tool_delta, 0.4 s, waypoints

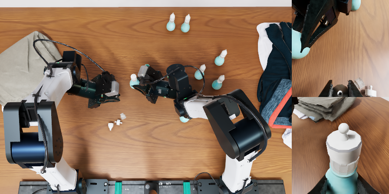R -30 823 341, -87 36 33, 36 2 93, 26. L -96 803 279, 78 62 -3, 0 -5 -100, 18. Camera 908, 1 94 33, 100 -1 0

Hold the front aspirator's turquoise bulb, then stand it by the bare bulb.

R500500500500500500491 L454523512502496504486
